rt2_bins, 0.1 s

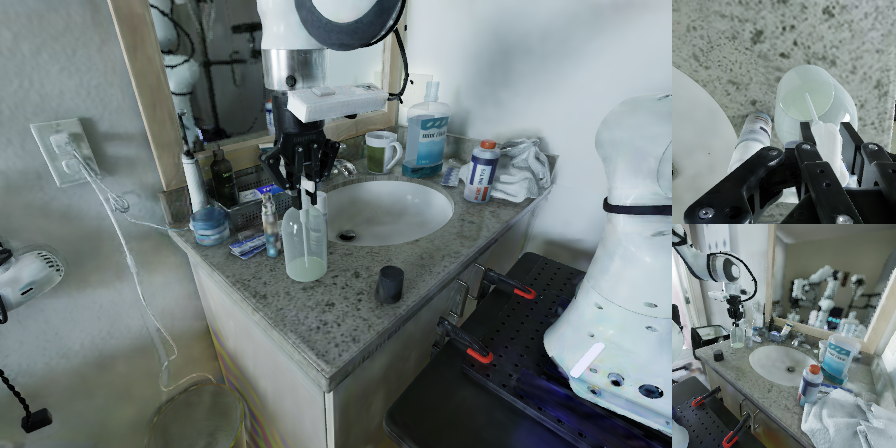R 425 229 148, 0 1 -100, 11 99 1, 25. Camera 49 535 379, 61 -61 -50, -71 -70 -1

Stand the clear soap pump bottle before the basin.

0 128 128 130 128 128 128 254
